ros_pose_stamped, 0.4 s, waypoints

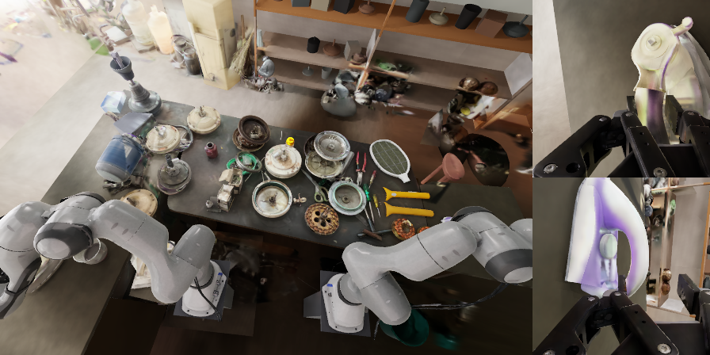R 241 -962 163, 86 2 -51, 51 -6 86, 53. L -33 1017 130, 60 23 -76, -31 -81 -49, 33. Camera -139 45 1180, 50 3 -87, 9 -100 2
right_pose: {position: {x: 0.2408, y: -0.9624, z: 0.1631}, orientation: {x: 0.628, y: 0.600, z: 0.368, w: 0.332}}
right_gripper: {position: 0.0532}
left_pose: {position: {x: -0.0325, y: 1.0165, z: 0.1298}, orientation: {x: -0.910, y: 0.231, z: -0.280, w: 0.199}}
left_gripper: {position: 0.0325}

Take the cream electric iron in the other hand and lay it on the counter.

right_pose: {position: {x: 0.2408, y: -0.9626, z: 0.1631}, orientation: {x: 0.629, y: 0.600, z: 0.367, w: 0.331}}
right_gripper: {position: 0.0526}
left_pose: {position: {x: -0.0382, y: 1.0199, z: 0.1187}, orientation: {x: -0.905, y: 0.222, z: -0.305, w: 0.195}}
left_gripper: {position: 0.0002}
